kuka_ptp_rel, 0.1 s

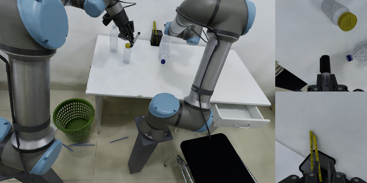R joints -117 -121 -99 -7 126 -28, 672 -615 913, 78 26 -57, 29 -96 -5, 18. L joints -121 -113 -83 -67 57 -78, 435 -280 957, -16 -51 -84, 74 -63 24, 15. Camera -332 0 1478, 58 -29 -76, -28 -95 15

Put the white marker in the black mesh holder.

R: GRIP(17.9)
L: PTP_REL {A1 0.73, A2 -0.12, A3 0.57, A4 1.19, A5 -0.81, A6 -0.27}
L: GRIP(0.0)
